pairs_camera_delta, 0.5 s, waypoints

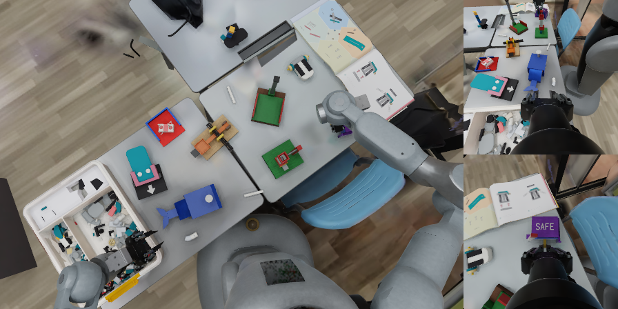R 373 -112 1166, 25 7 96, 27 95 -14, 10. L -237 268 1025, 43 -13 90, 52 85 -12, 38. Camera 1165, 0 -15 -99

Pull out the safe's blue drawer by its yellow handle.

R: position x=-34 y=+9 z=-1 rotation rx=-0.1 ry=+0.0 rz=+0.0 grip=-9 | L: position x=+44 y=+17 z=+29 rotation rx=-0.2 ry=+0.7 rz=+6.9 grip=+1
